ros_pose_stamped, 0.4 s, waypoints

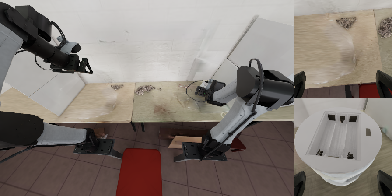R 425 -445 42, 81 -27 -52, -32 -95 0, 98. L 277 339 319, 48 -2 -88, -3 -100 0, 98. Camera -87 -13 569, 63 4 -78, 4 -100 -2
right_pose: {position: {x: 0.4251, y: -0.4450, z: 0.0418}, orientation: {x: 0.860, y: -0.143, z: 0.483, w: 0.080}}
right_gripper: {position: 0.0982}
left_pose: {position: {x: 0.2766, y: 0.3395, z: 0.3191}, orientation: {x: 0.968, y: -0.013, z: 0.250, w: 0.005}}
left_gripper: {position: 0.0982}

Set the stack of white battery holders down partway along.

right_pose: {position: {x: 0.4464, y: -0.4523, z: 0.0085}, orientation: {x: 0.823, y: -0.135, z: 0.545, w: 0.091}}
